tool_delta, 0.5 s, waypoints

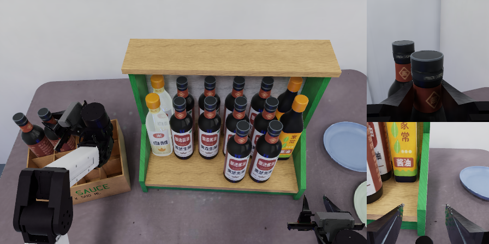R 306 736 289, 3 26 96, 100 0 -3, 46. L -427 654 513, -96 0 28, 28 0 96, 28. Camera 871, -4 80 60, 100 5 0

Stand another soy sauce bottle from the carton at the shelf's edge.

R500500500500500500499 L498503499432500501482
